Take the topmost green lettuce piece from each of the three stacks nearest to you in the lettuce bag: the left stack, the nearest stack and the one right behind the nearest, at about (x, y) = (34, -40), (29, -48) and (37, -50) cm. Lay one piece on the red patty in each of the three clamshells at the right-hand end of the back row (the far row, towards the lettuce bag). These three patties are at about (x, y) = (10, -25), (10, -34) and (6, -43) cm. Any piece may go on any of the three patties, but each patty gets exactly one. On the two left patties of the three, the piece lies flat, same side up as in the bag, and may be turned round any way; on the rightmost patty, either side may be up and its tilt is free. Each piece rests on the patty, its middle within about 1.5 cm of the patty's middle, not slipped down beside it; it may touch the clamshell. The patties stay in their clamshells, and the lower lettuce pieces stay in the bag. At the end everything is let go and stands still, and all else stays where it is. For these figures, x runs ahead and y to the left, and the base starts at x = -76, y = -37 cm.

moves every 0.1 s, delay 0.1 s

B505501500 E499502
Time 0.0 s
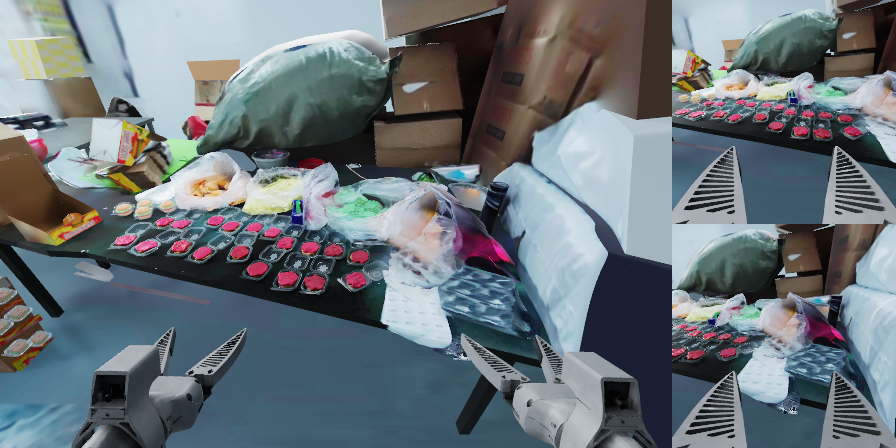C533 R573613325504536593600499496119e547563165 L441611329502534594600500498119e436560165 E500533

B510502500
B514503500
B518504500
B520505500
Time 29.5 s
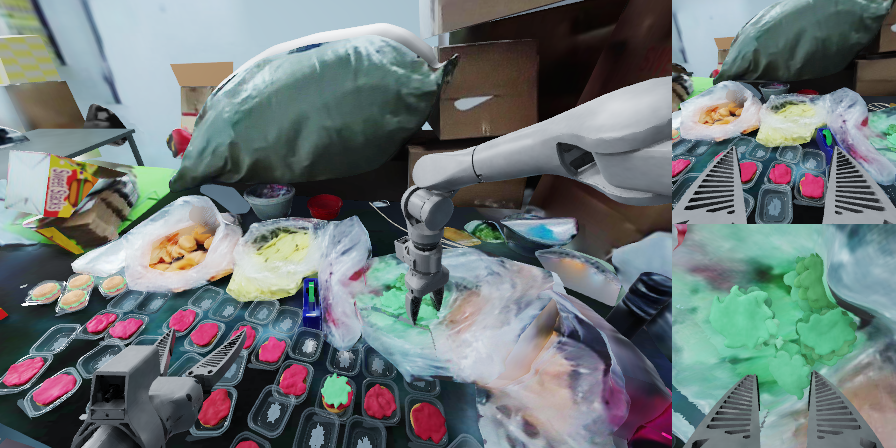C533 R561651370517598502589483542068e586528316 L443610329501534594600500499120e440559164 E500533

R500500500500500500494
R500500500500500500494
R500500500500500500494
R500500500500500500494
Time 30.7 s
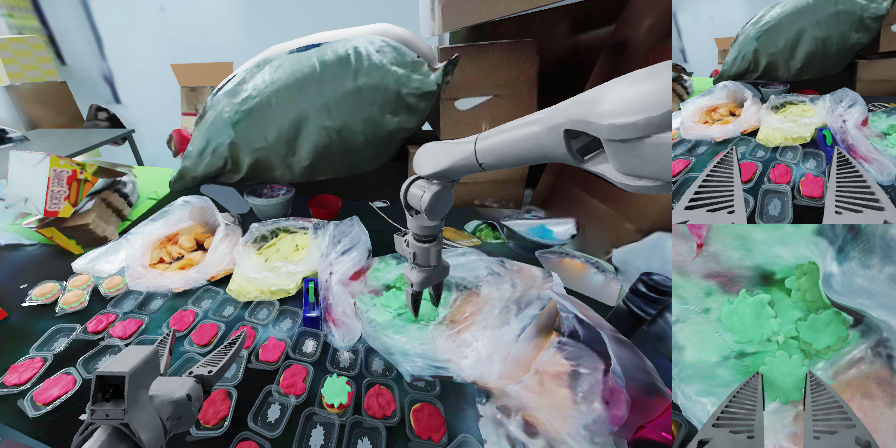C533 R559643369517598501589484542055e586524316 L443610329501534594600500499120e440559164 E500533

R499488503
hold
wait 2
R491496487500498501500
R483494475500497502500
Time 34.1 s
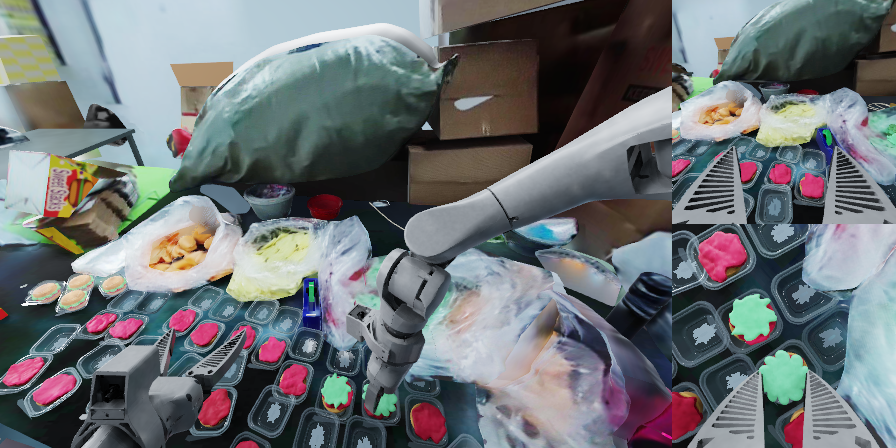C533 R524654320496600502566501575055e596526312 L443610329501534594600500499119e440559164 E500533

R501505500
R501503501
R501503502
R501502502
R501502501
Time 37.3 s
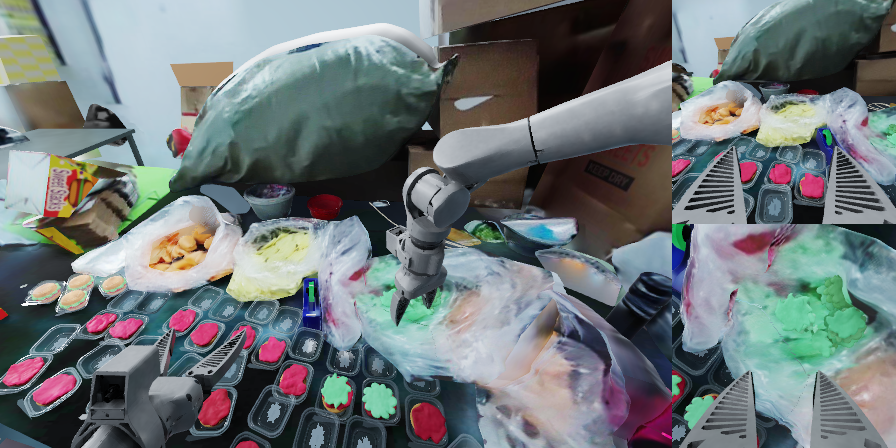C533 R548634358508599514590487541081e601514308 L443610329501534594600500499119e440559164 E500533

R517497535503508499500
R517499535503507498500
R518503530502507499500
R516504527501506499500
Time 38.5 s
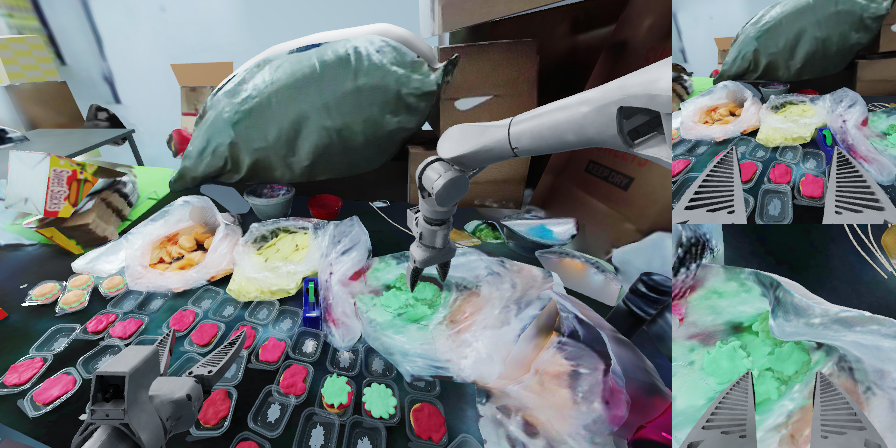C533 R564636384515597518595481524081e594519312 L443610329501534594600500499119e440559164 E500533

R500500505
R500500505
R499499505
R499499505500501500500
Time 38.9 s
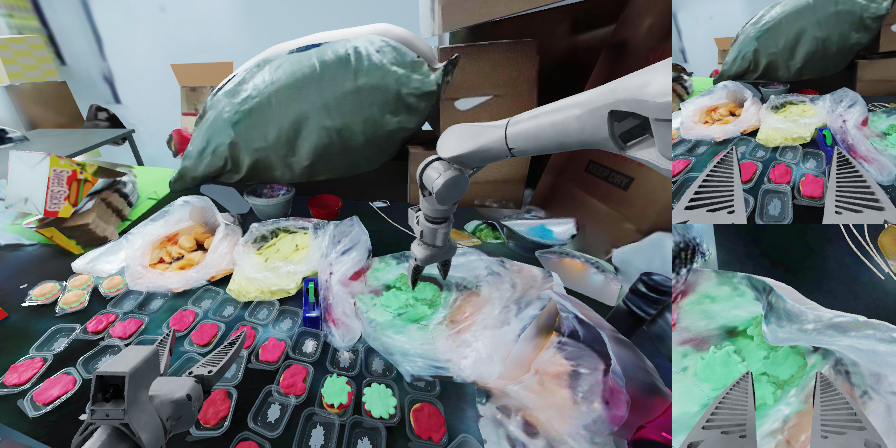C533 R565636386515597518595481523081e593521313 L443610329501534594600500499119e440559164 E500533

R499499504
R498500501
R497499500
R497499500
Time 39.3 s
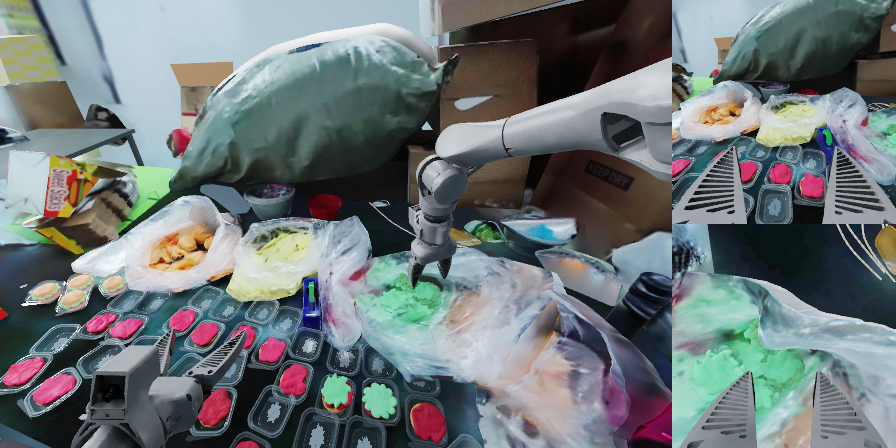C533 R565637387516597518596481522081e592521313 L443610329501534594600500499119e440559164 E500533

R497499500
R497499500
R497499500
R498499499
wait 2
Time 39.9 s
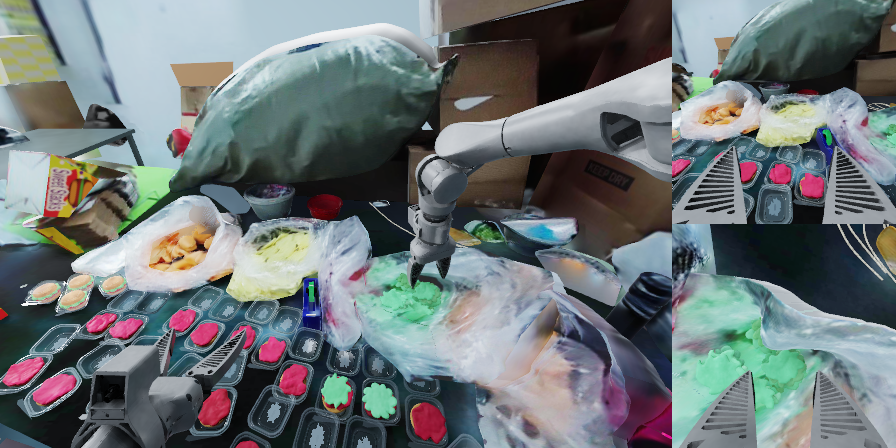C533 R565636387515597517596481522081e592522314 L443610329501534594600500499119e440559164 E500533

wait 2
R502514503
R504529506
R504525504
R503519502
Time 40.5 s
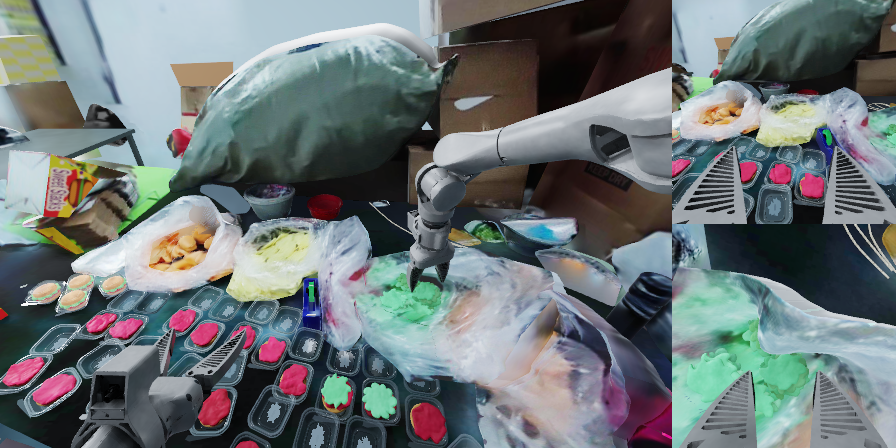C533 R565642388515597517596481522081e591525314 L443610329501534594600500499119e440559164 E500533

R504517503
R503515502
R502510501
R503506501
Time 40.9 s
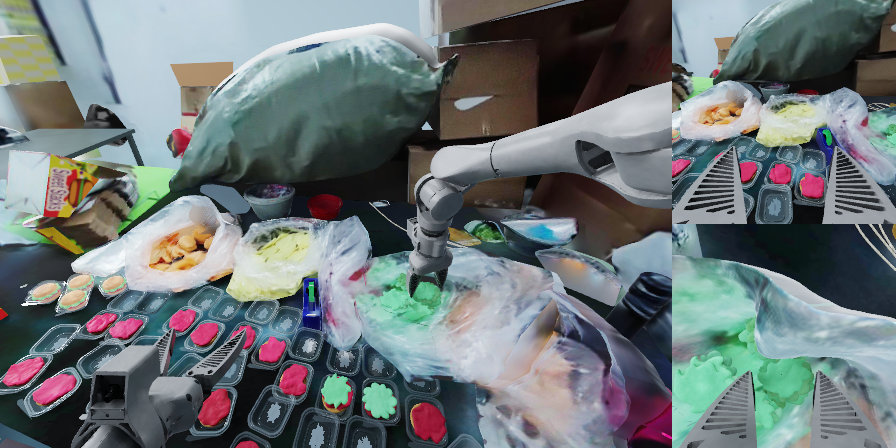C533 R566647389515597517596482522081e590529315 L443610329501534594600500499119e440559164 E500533

R503504501
R503503501500500500495
R503502501500500500495
R503502501500500500494
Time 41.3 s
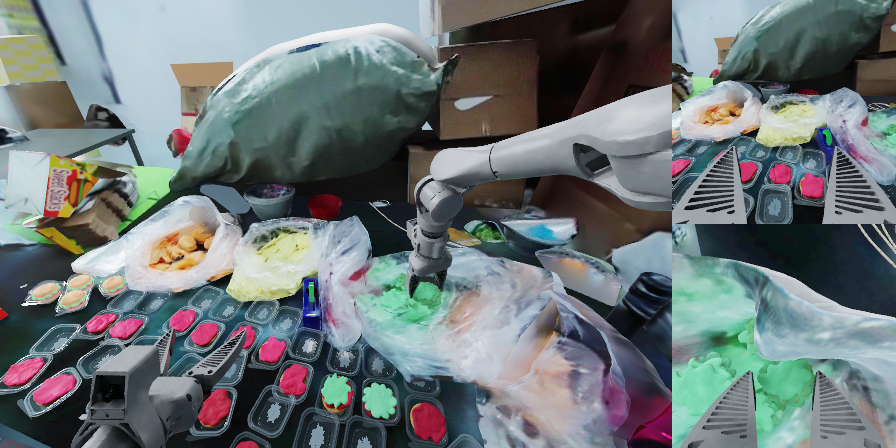C533 R566648389514597517596482522078e590529315 L443610329501534594600500499119e440559164 E500533

R503502500500500500494
R503502499500500499494
R502501499500500499494
R501501500500500500494
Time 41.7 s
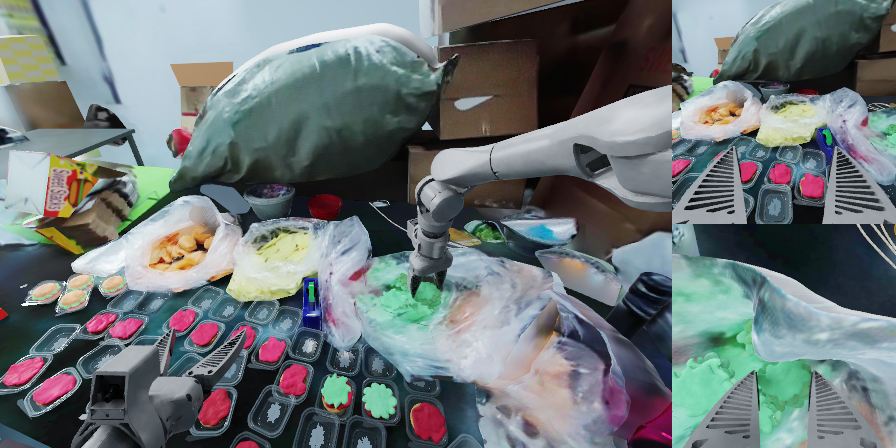C533 R566648389515597517596482522068e590529315 L443610329501534594600500499119e440559164 E500533

R500501500500500500494
R500501500500500500494
R501500500500500500494
R501500500500500500495
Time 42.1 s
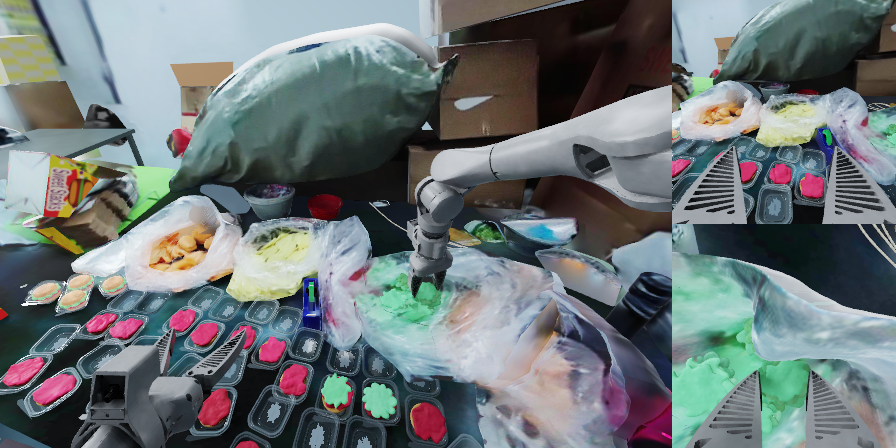C533 R566649389514597517596482522062e590529315 L443610329501534594600500499119e440559164 E500533

R501500500500500500495
R499493499500500500507
R498485498
R495467495
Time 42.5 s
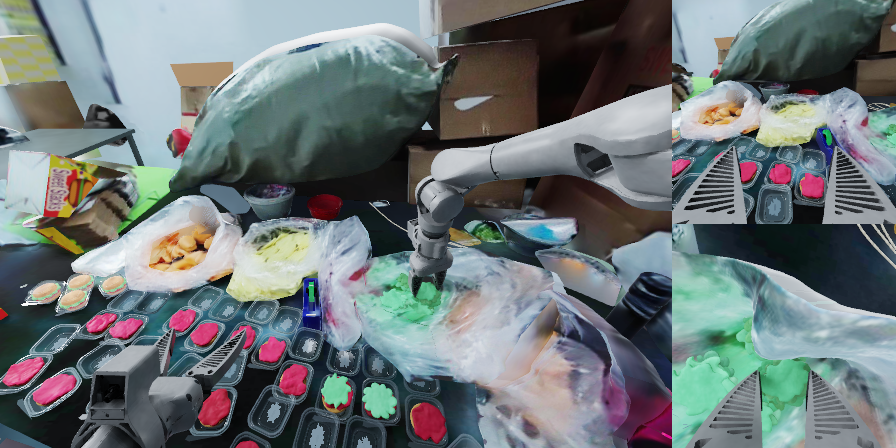C533 R566648389515597517596482522061e590528315 L443610329501534594600500499119e440559164 E500533

R493454493e511479495
R494467497e508488496
R498488499
R498498499
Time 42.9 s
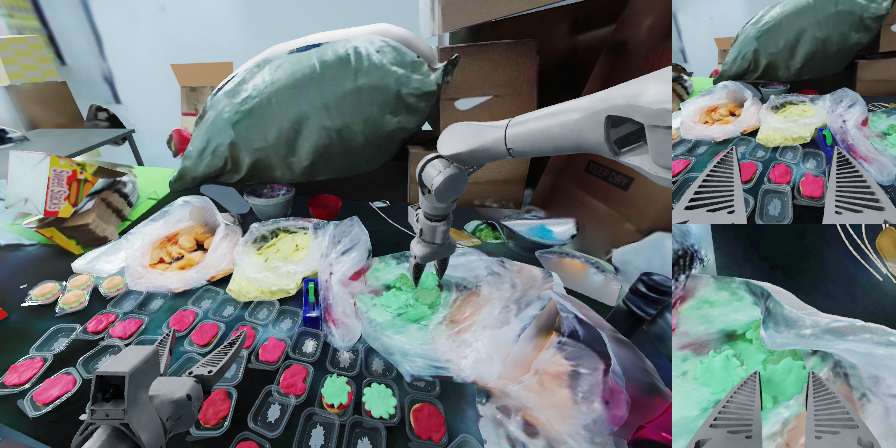C533 R565636387515597517596481522061e593523313 L443610329501534594600500499119e440559164 E500533

R498497500
R498497500
R497497500
R497498500
R498499500
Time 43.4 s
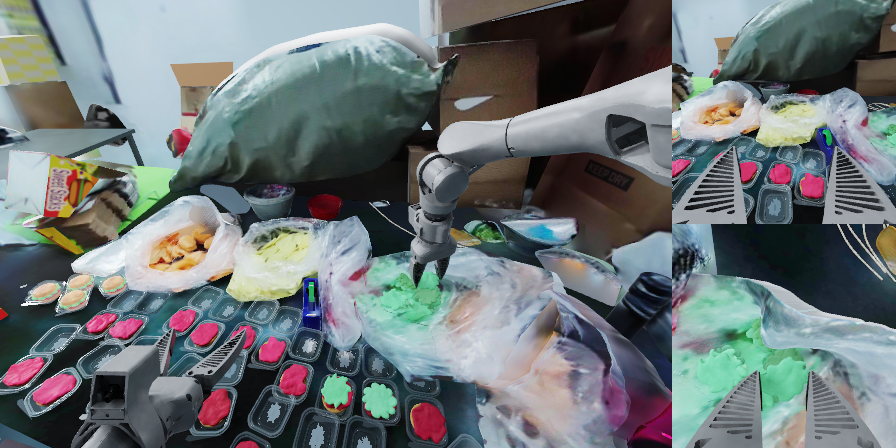C533 R565636387515597517596482522061e593523313 L443610329501534594600500499119e440559164 E500533

hold
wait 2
R497498485500498500500
R494497471499497500500
R494496466499497501500
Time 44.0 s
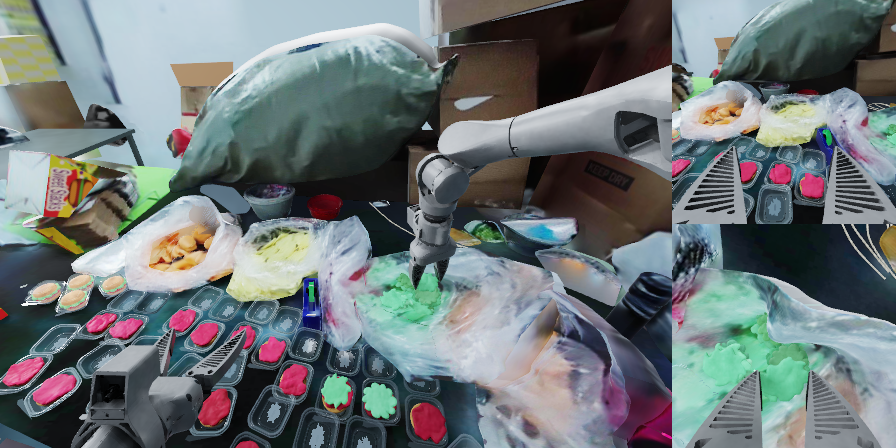C533 R563635383514598517595482524061e595521312 L443610329501534594600500499119e440559164 E500533

R495497466499496501500
R495497465499495501500
R495498464499495501500
R495499465498495502500
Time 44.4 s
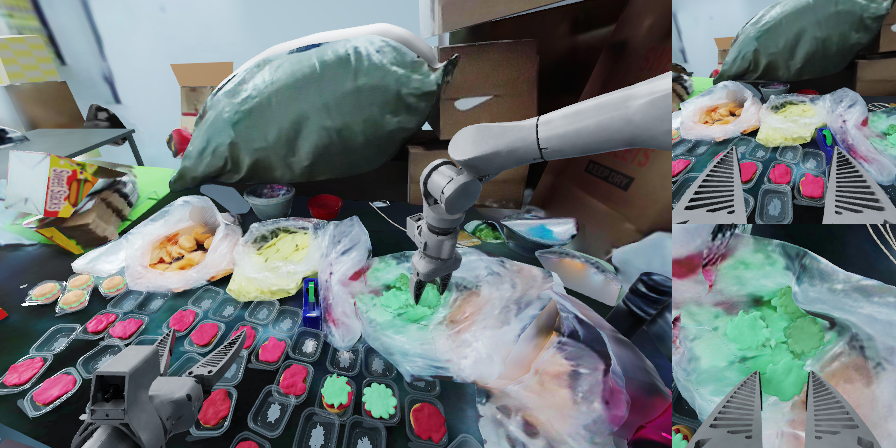C533 R560634368512598516594484531061e603517307 L443610329501534594600500499119e440559164 E500533

R495499466498494502500
R496500466498493501500e512488488
R495501465498492501500e510489489
R493500467498491502500
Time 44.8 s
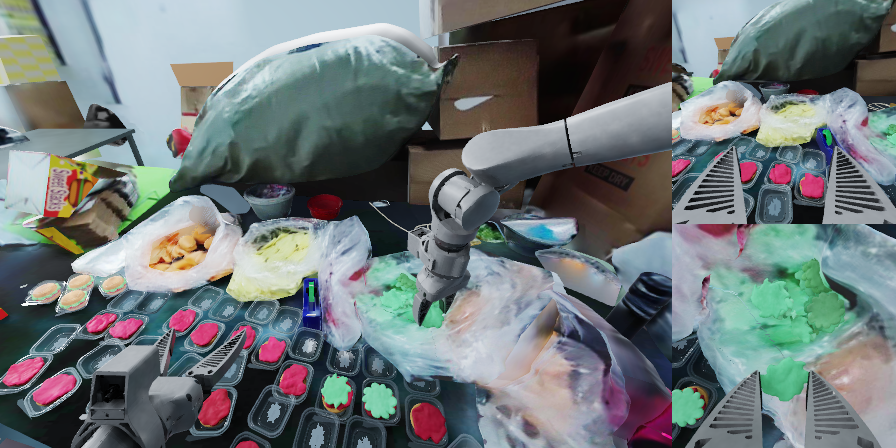C533 R557634354508599513590487541061e609514302 L443610329501534594600500499119e440559164 E500533

R493502466497491502500
R494505464497491502500
R495506462497490502500
R494507462496490503500
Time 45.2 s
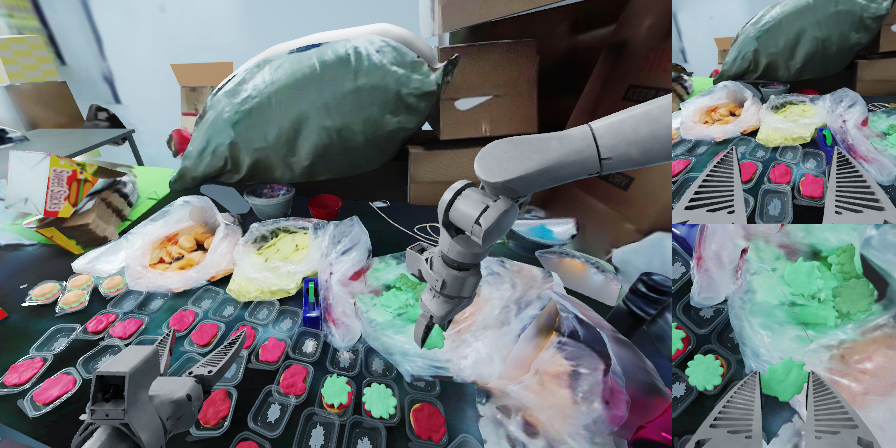C533 R553634340504599511584491553061e613513298 L443610329501534594600500499119e440559164 E500533

R494509463496489503500
R495512464496489502500
R495514462495490502500
R495520464496492501500
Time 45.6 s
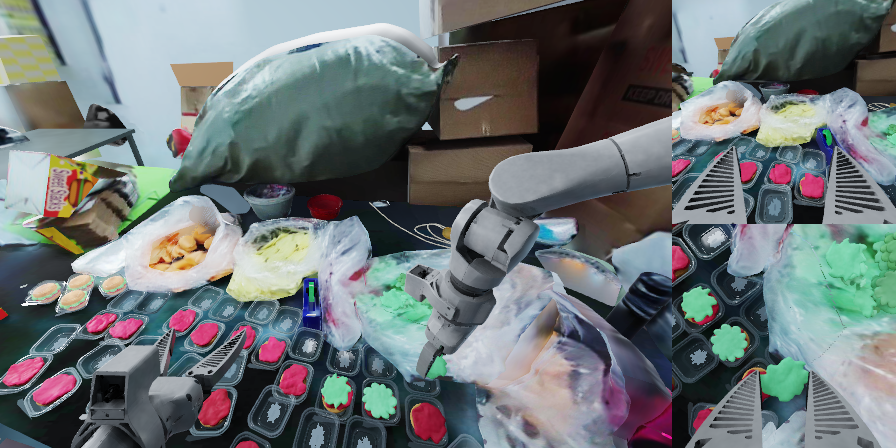C533 R550637327499600507576496565061e617515295 L443610329501534594600500499119e440559164 E500533

R495524466497495501500
R495524471498497501500
R497516480
R499516488
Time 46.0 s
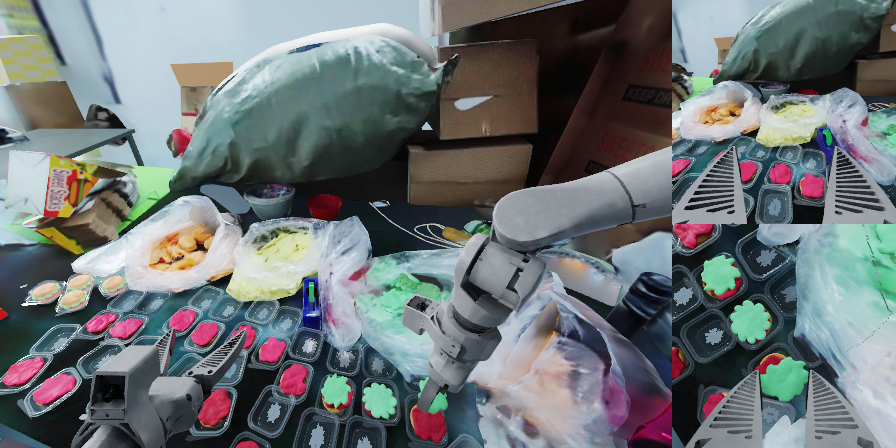C533 R548645315497600504571500571061e618520295 L443610329501534594600500499119e440559164 E500533

R500518493
R500519492
R500516493
R500514494
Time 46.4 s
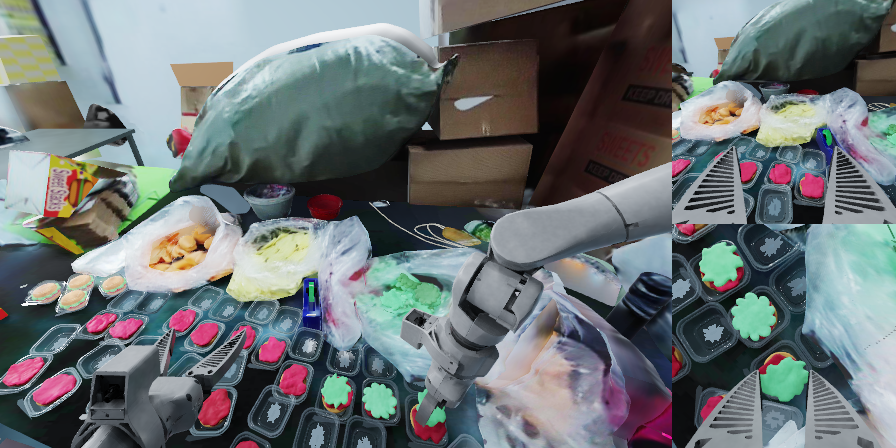C533 R547650313497600504571500571061e618523295 L443610329501534594600500499119e440559164 E500533

R501511495
R501510496
R501508497
R502508497
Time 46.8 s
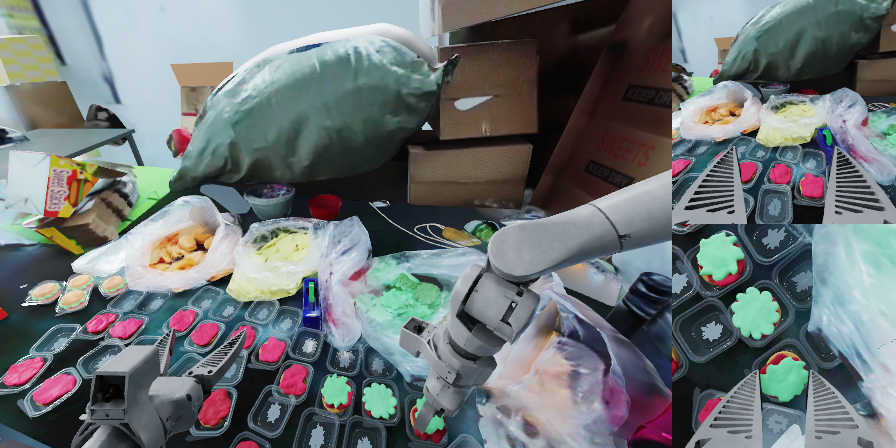C533 R547653311496600503570500571061e617525296 L443610329501534594600500499119e440559164 E500533

R502508498
R501508498
R501507498
R502505499
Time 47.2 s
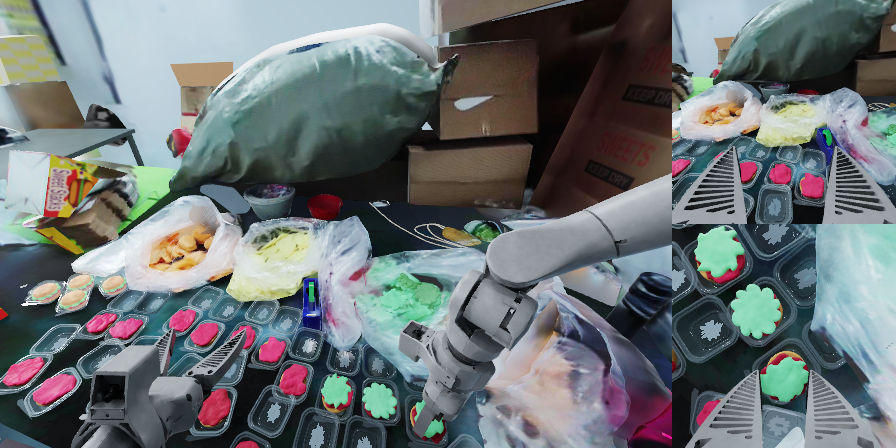C533 R547655311496600503570500571061e617526296 L443610329501534594600500499119e440559164 E500533

R502503500
R502502500
R502502499
R502502499
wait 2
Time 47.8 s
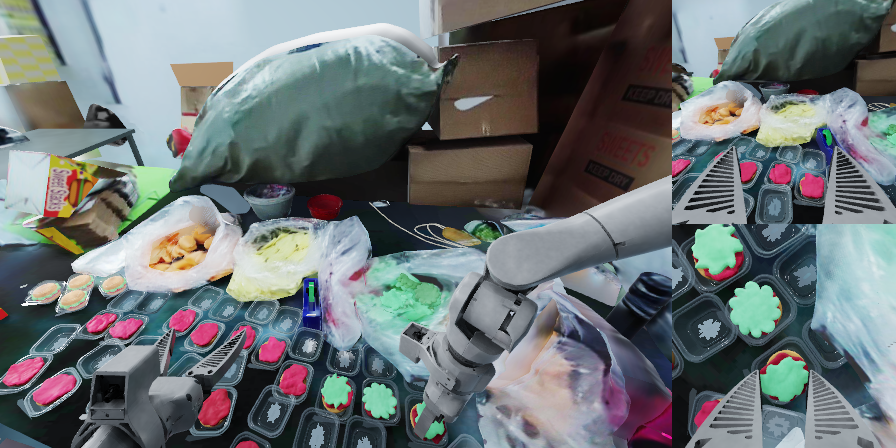C533 R547656310497600503570500571061e617527296 L443610329501534594600500499119e440559164 E500533

hold
R500501500500499500514
R500501500500499500513
R500500499499500500508
hold
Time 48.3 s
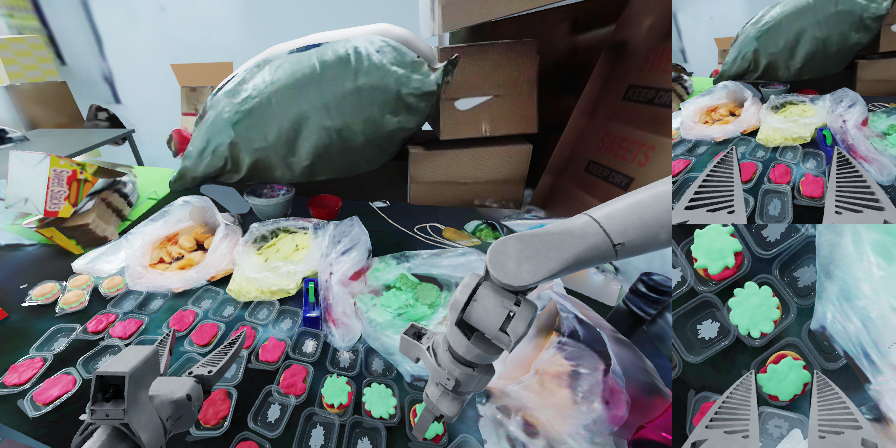C533 R547656311497600503570500571072e617527296 L443610329501534594600500499119e440559164 E500533

hold
hold
R502476500
R504453500
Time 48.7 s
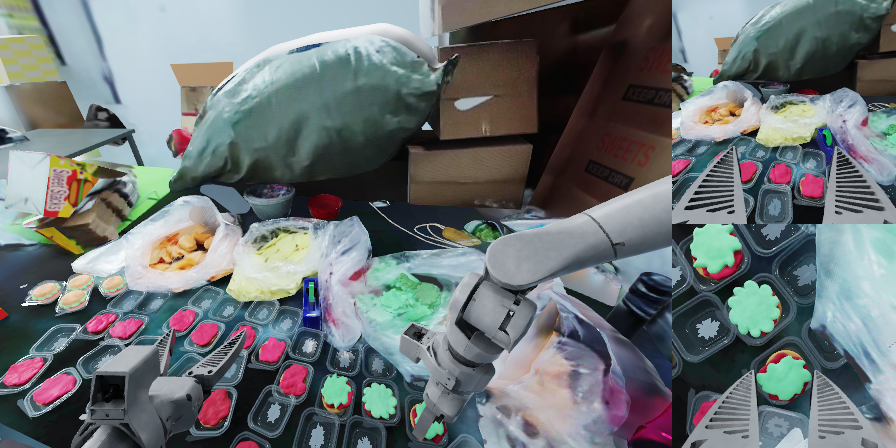C533 R548655310497600502570501571073e618526295 L443610329501534594600500499119e440559164 E500533

R510442505
R516442508
R511464506
R503487504
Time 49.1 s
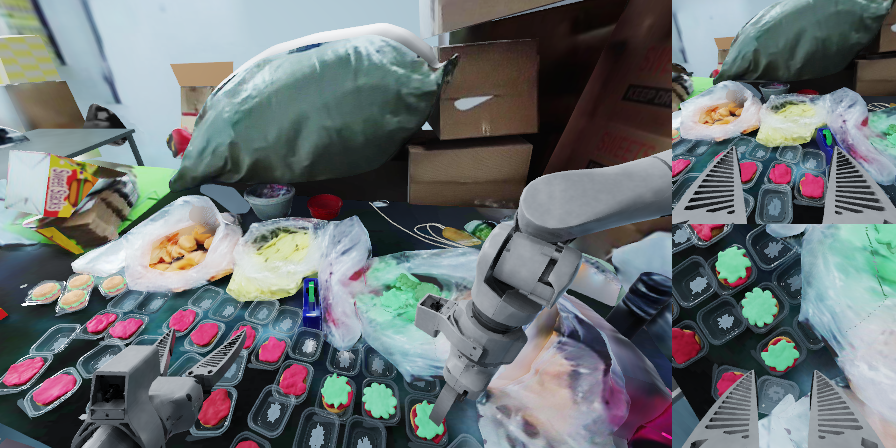C533 R552636310497600502570501571073e622516289 L443610329501534594600500499119e440559164 E500533

hold
hold
hold
hold
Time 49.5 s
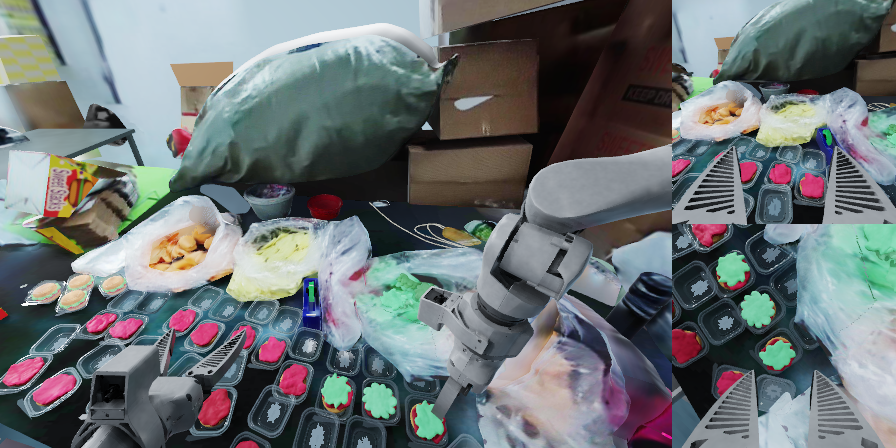C533 R552634311497600503570500571073e623515287 L443610329501534594600500499119e440559164 E500533

hold
hold
hold
hold
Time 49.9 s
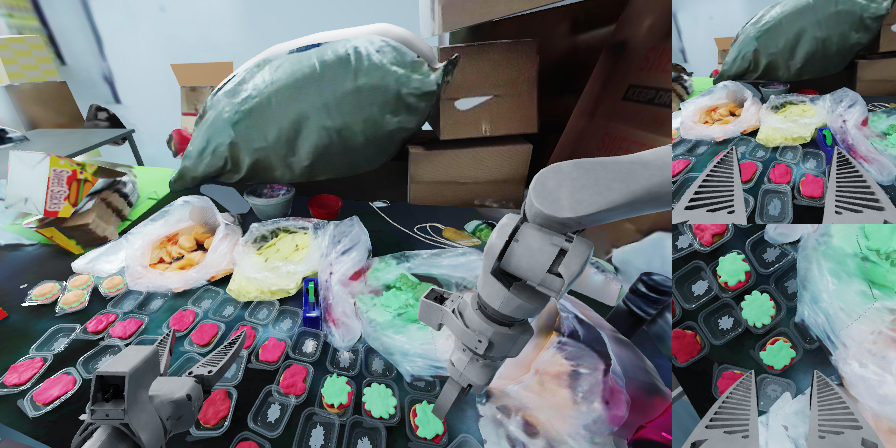C533 R552634310497600503570500571073e623515287 L443610329501534594600500499119e440559164 E500533

hold
hold
hold
hold
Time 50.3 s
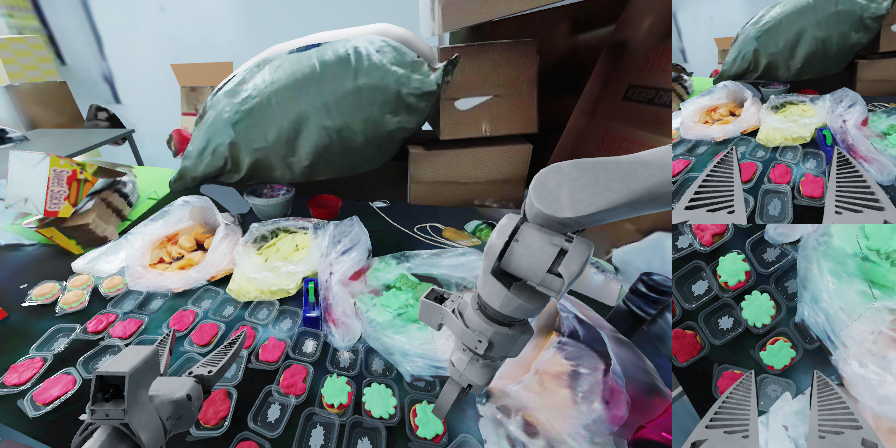C533 R552634310497600503570500571073e623515287 L443610329501534594600500499119e440559164 E500533

hold
hold
hold
hold
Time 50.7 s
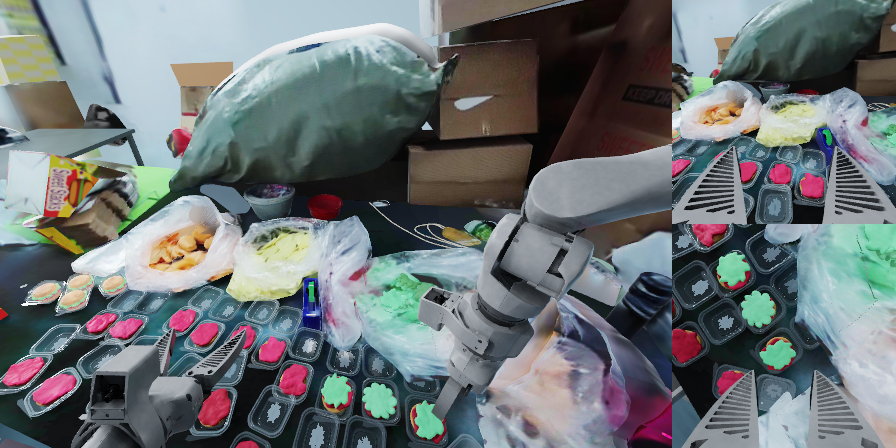C533 R552634310497600503570500571073e623515287 L443610329501534594600500499119e440559164 E500533

done
